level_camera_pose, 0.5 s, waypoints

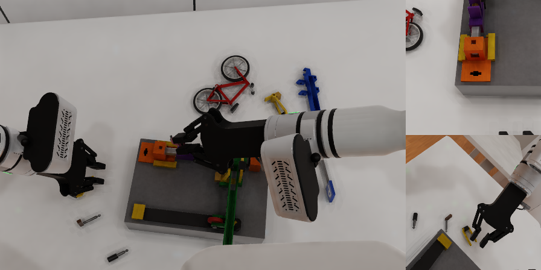R -28 583 260, -85 51 17, -27 -67 69, 11. L -178 704 260, 44 89 15, -4 18 -98, 19. Camera 753, 0 91 43, 100 0 0
R493646315415551517473433569011 L455676315544589515496518402019

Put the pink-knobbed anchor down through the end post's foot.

R488648318424564514476453585000 L455678314545588514499517401019
